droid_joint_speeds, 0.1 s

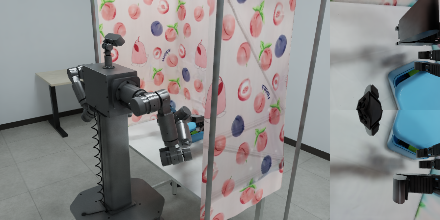R joints -85 76 -146 122 141 54 45, 457 -178 110, -7 15 -99, -98 20 10, 121, tips -60 -28 152, -96 -160 147, -78 -189 143, -6 -90 64. L joints 85 131 79 79 -32 -13 -99, 437 81 103, -16 -15 -97, 95 23 -20, 120, tips -62 50 146, -87 180 129, -70 214 122, -11 105 32. Camera -674 -1444 874, 55 76 -34, 81 -59 0

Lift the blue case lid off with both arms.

[-0.28, 0.13, -0.18, 0.29, -0.33, 0.29, -0.12, 0.00, 0.000, 0.000, 0.000, 0.000, 0.000, 0.000, 0.000, 0.000, 0.000, 0.000, 0.000, 0.000, 0.33, -0.23, 0.36, 0.31, 0.25, -0.03, -0.51, 0.04, 0.000, 0.000, 0.000, 0.000, 0.000, 0.000, 0.000, 0.000, 0.000, 0.000, 0.000, 0.000]
